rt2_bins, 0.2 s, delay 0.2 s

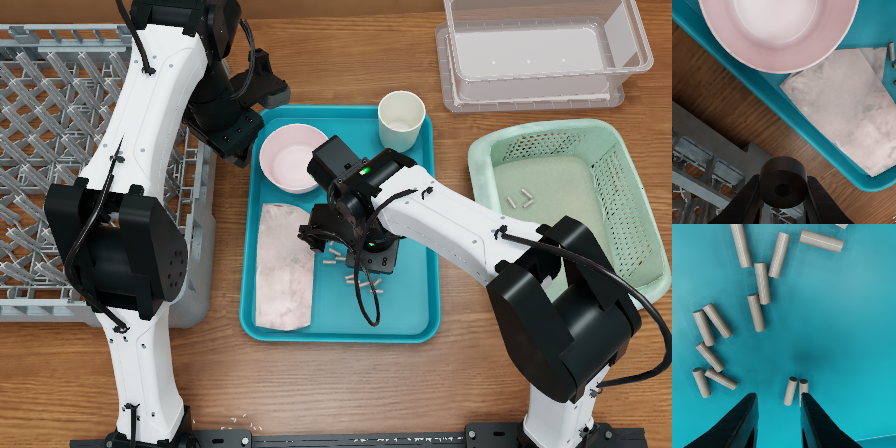R 281 -34 51, 3 -5 -100, 98 -21 4, 21. L 392 157 158, -13 -11 -99, -70 -70 16, 21. Camera 9 19 868, 36 1 -93, -2 -100 -1

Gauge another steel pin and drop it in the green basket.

0 128 127 122 128 129 127 206 128 128 128 128 128 128 255
